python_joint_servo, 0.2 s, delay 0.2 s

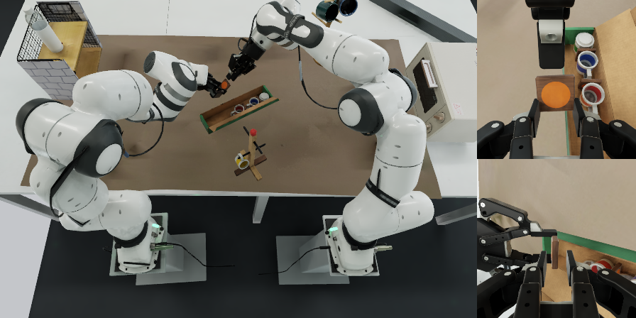R joints 10 35 22 -80 34 109 -14, 553 56 162, -36 61 -70, 35 -61 -71, 26. L joints 2 0 -34 -134 -69 156 91, 524 98 128, 29 -59 -75, -88 -47 2, 39. Camera -203 21 1079, 40 0 -92, 1 -100 0
right.servo_j([0.169, 0.613, 0.376, -1.390, 0.592, 1.895, -0.240])
right.gripper.move(0.026)
left.servo_j([0.028, -0.007, -0.602, -2.335, -1.197, 2.720, 1.597])
left.gripper.move(0.039)

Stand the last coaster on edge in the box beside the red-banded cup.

left.servo_j([0.003, -0.038, -0.618, -2.371, -1.387, 2.768, 1.734])
left.gripper.move(0.000)
